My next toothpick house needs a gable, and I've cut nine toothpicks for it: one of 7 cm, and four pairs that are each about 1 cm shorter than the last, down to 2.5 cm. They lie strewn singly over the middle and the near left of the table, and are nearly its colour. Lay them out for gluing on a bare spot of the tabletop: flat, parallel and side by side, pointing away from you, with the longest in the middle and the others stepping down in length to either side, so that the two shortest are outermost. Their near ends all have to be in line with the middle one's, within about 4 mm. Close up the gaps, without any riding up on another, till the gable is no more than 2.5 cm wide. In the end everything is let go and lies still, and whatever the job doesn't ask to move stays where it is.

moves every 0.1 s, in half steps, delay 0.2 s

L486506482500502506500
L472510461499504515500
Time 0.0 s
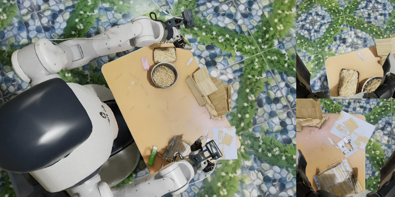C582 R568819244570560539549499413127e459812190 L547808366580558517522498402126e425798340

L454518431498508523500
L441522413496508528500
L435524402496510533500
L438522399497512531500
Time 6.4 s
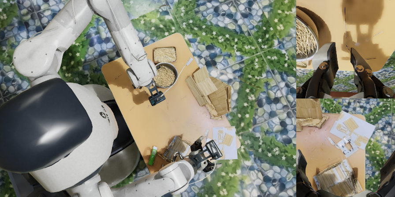C582 R568819244570560539549499413127e459812190 L497843318500600500413500450020e464731368

L505554482
L501540492
L499526497
L500512500
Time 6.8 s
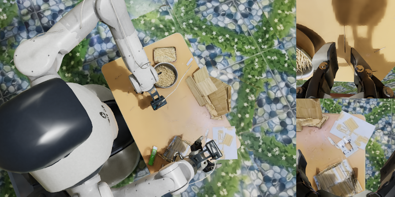C582 R568819244570560539549499413127e459812190 L498853314500600499414500449020e468737364

L500504500
hold
hold
L502504501500500500489
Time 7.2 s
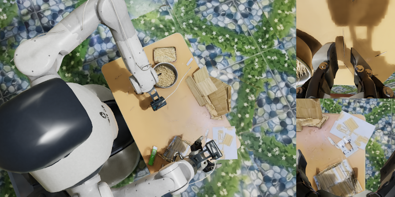C582 R568819244570560539549499413127e459812190 L498855314500600500414500448020e468739363

L503508499500500500489
L500510500500500500494
L498510499
L500508500
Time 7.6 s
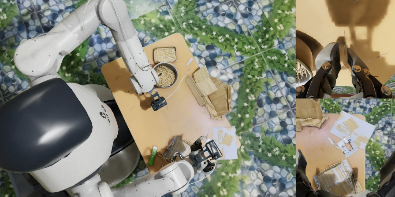C582 R568819244570560539549499413127e459812190 L499856314500600500414500448010e468740362

L500506500
hold
hold
hold
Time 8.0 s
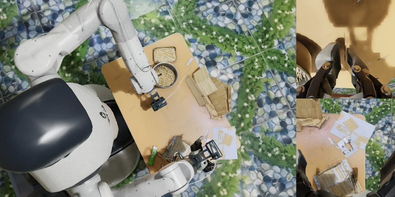C582 R568819244570560539549499413127e459812190 L499857314500600500414500448010e469740362

hold
hold
L500502500
hold
hold
hold
hold
L500502500
hold
hold
hold
hold
hold
L500502500
hold
hold
hold
hold
hold
L500502500
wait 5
L500502500
L500504500
hold
hold
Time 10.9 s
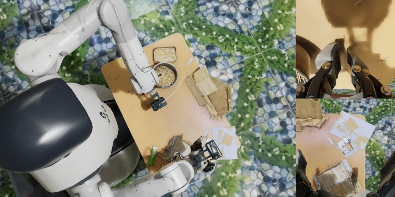C582 R568819244570560539549499413127e459812190 L499858314500600500414500448010e469741362

hold
hold
hold
L500502500
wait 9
L500502500500500500491
L500502500500500500491
hold
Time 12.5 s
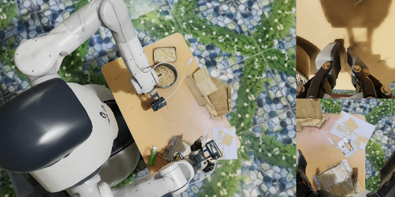C582 R568819244570560539549499413127e459812190 L499858314500600499414500449004e469741362

hold
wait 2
L500482500
L500464500
L502470501
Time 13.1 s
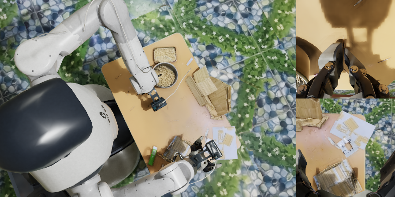C582 R568819244570560539549499413127e459812190 L499858314500600500414500449000e469741362

L504486500
L502496501
hold
hold
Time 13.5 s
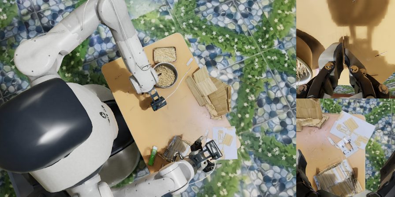C582 R568819244570560539549499413127e459812190 L499854314500600500414500449000e468739363

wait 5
L501492487500488500500
L500486477500474500500
L500490455500454500500
L499498442499440502500
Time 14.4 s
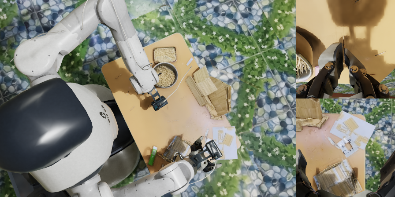C582 R568819244570560539549499413127e459812190 L499853313500600500418500443000e468739363

L500502434497436501500
L501502436498436499500
L500502434498436499500
L502502434498436499500
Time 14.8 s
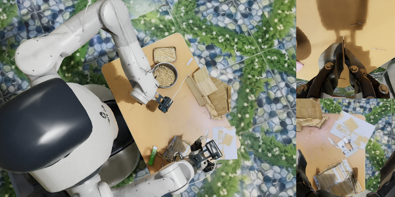C582 R568819244570560539549499413127e459812190 L498852303500600500450500413000e469746360

L502502434498436499500
L500502434498434499500
L498510433497434501500
L511516449507426498500e570430411
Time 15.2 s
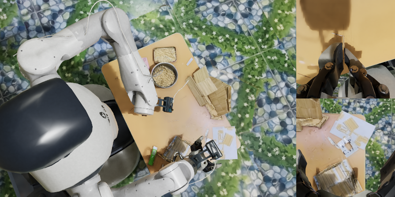C582 R568819244570560539549499413127e459812190 L498852290500600499494499400000e470755354

L513528466511430498500e554460420
L510540478514438497500e537488431
L508538495514456497500e528490444
L506528502510478497500e520488458
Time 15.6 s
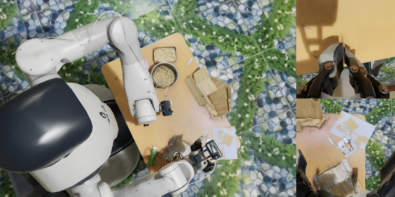C582 R568819244570560539549499413127e459812190 L497854279499600495524495403000e477750346

L506512507
L504504506
L503502503
hold
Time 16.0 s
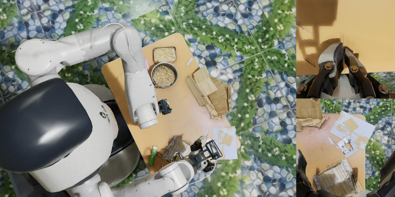C582 R568819244570560539549499413127e459812190 L498858279500600499538499407000e481748339

hold
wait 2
L500500500500502500514
L500500500500502500507
Le512474481
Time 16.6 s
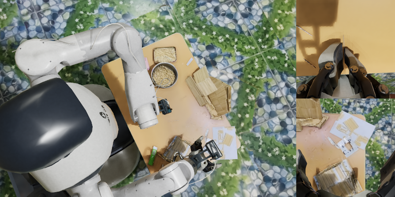C582 R568819244570560539549499413127e459812190 L498858279501600500537499407003e481747338

L498500499e516464476
L502490507
L499482502
L497472514499506502500e511438489
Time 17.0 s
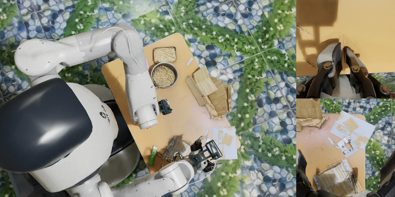C582 R568819244570560539549499413127e459812190 L498858279501600500537500407005e483743336

L493464529499516502500e511414489
L486476576503540499516
L474492606501556498516
L464500628504560501510
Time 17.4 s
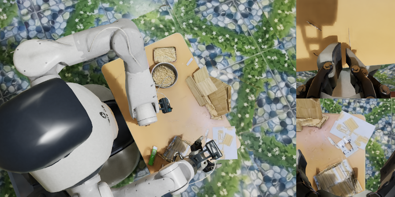C582 R568819244570560539549499413127e459812190 L497853283501600499526499403007e483734336

L463498629503560503500
L463498629503558503500
L464498632505558504500
L463502625505556504500
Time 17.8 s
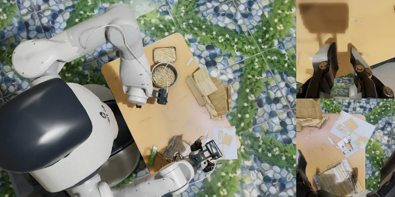C582 R568819244570560539549499413127e459812190 L492853305502600498480498402020e481721341

L467504620505552504500e485474516
L474514584502530505500e492496514
L484522547502510505500
L492514521
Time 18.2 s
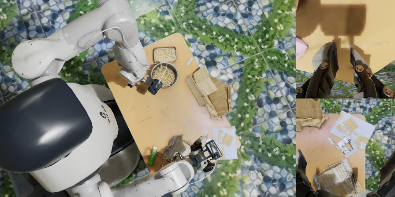C582 R568819244570560539549499413127e459812190 L488854326502600499442500418020e479715344

L493502512
L496496509
L496496509
L500496506
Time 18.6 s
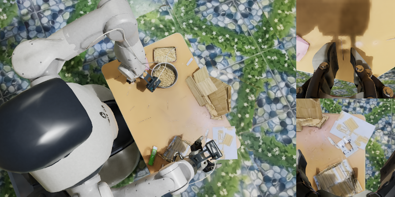C582 R568819244570560539549499413127e459812190 L486857330500600499439500420020e479717345

L499498504
hold
hold
hold
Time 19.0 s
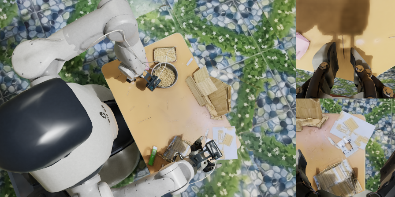C582 R568819244570560539549499413127e459812190 L486857331500600500440500420020e479717344

hold
L499504502500496500490
L499510504500494500490
L500510504500496500493
L499508504
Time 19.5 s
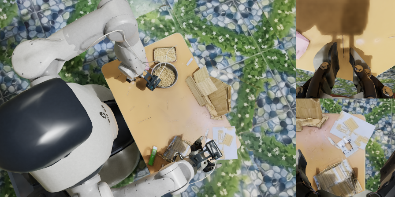C582 R568819244570560539549499413127e459812190 L486857331500600500441500419014e479717344

L499506502
L499504502
hold
L502502501
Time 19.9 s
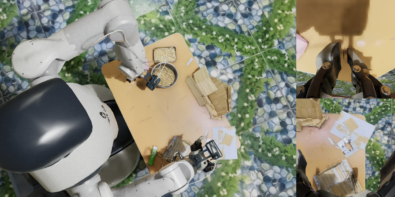C582 R568819244570560539549499413127e459812190 L486858331500600500442499419009e479718344

L502502501500500500491
L500502500500500500491
hold
hold
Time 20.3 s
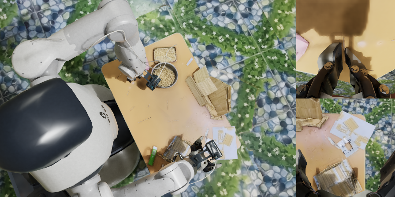C582 R568819244570560539549499413127e459812190 L486859331500600500442500419001e479718344

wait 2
L500482500
L500464500
L502470501
L503488499
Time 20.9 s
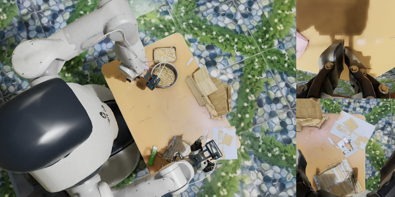C582 R568819244570560539549499413127e459812190 L486857331499600500442499419000e479717345

hold
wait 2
L505490481500490500500
L508484462500480500500
L518488425499462497500
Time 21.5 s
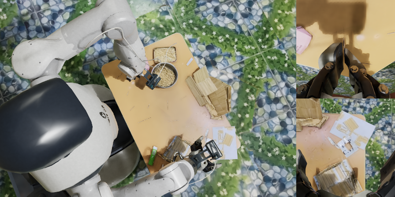C582 R568819244570560539549499413127e459812190 L486854330499600500445500417000e478715345

L522496397499446497500
L522500380496444499500
L524500381496444500500
L526500381496444499500e511568498
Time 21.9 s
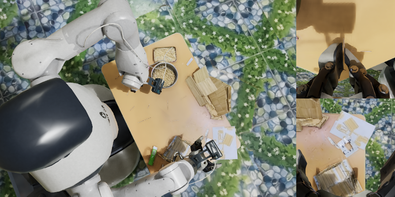C582 R568819244570560539549499413127e459812190 L489852316500600501473501404000e479717344

L527500380498444499500e512576492
L522506380496444500500
L525512383496446499500
L514524420498464499500e513550454
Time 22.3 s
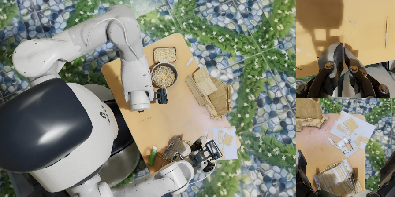C582 R568819244570560539549499413127e459812190 L494852291500600501520501402000e482731341

L506532451496482499500e515520450
L508526490
L503518503
L499508502e506490483
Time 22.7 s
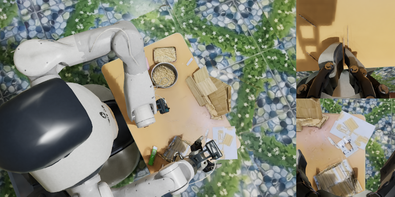C582 R568819244570560539549499413127e459812190 L495857279500600499537499407000e484739335

Le506488483
L504500506
hold
hold
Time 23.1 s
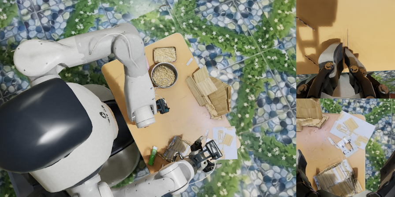C582 R568819244570560539549499413127e459812190 L495858279501600499538499407000e484738333

hold
hold
L500500500502500501514
L500500500500500500507
hold
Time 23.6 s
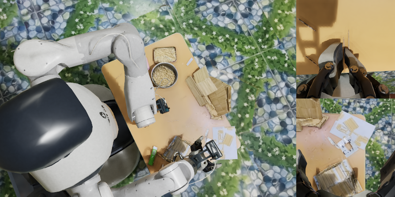C582 R568819244570560539549499413127e459812190 L495858280501600500538499407001e484738332

L500498500e505482482
L500490500e505472481
L501482503
L513474499500504500500
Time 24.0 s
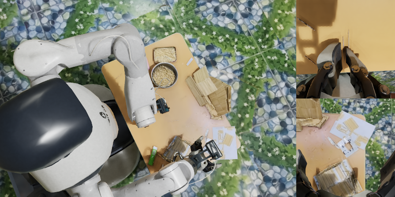C582 R568819244570560539549499413127e459812190 L495858280501600499538499408005e485736331

L526466495499506502500
L566476489500510500516
L596490483499516497516
L613496485499518497510
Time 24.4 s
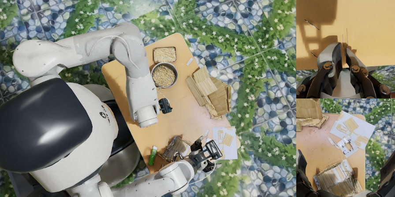C582 R568819244570560539549499413127e459812190 L499853280499600500534500406007e485732329

L612498487501518498500
L608504488501516496500
L599512487499516497500
L565522493501510498500e497556475
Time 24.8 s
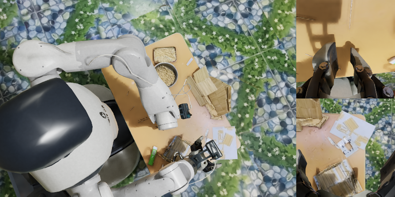C582 R568819244570560539549499413127e459812190 L520852277499600500520500402020e487733319

L536526496e495556496
L503518486495498502500
L500506489
L500500494
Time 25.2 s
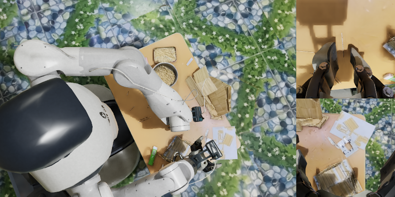C582 R568819244570560539549499413127e459812190 L531856276501600501514501401020e486741313

L500500496
L498498495
L498498495
hold
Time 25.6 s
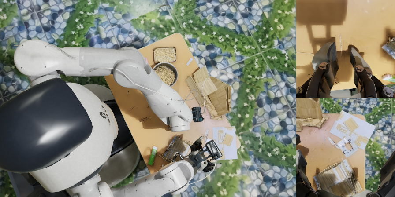C582 R568819244570560539549499413127e459812190 L531857276501600501515500401020e486742313

hold
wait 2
L502504507
L501506515500496500500
L501508515500496500490
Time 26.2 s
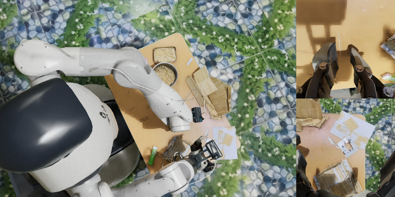C582 R568819244570560539549499413127e459812190 L531856275500600499514499401020e486743313

L497508507500498500490e498516516
L497508501500500500493e497520514
L495508496
L497506497
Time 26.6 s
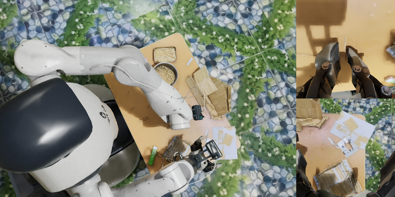C582 R568819244570560539549499413127e459812190 L531858278501600500515500401010e486744315

hold
hold
L500504500
L500504500500500500491e497514507
